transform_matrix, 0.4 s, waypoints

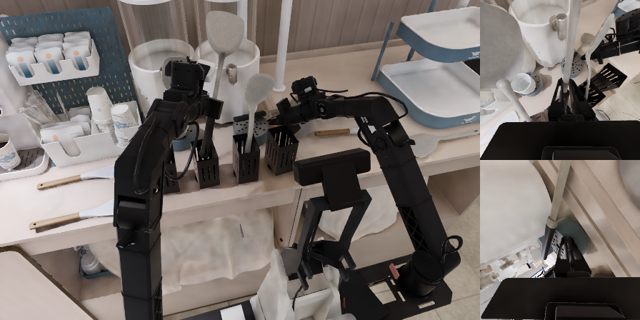R 557 -117 55, 59 51 -63, -55 -31 -77, 4. L 461 90 247, 70 -49 -52, -60 -80 -6, 11. Camera -203 197 769, 65 -18 -74, -26 -96 0
right matrix: 0.591 -0.555 0.585 0.557 -0.800 -0.309 0.515 -0.117 -0.104 -0.773 -0.626 0.055; gripper: 0.004
left matrix: 0.383 -0.600 0.703 0.461 -0.350 -0.798 -0.491 0.090 0.855 -0.058 -0.515 0.247; gripper: 0.011

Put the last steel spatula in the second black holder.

right matrix: 0.555 -0.573 0.602 0.555 -0.824 -0.281 0.492 -0.124 -0.113 -0.770 -0.628 0.061; gripper: 0.003
left matrix: 0.455 -0.591 0.666 0.462 -0.338 -0.807 -0.485 0.099 0.824 -0.005 -0.566 0.190; gripper: 0.000
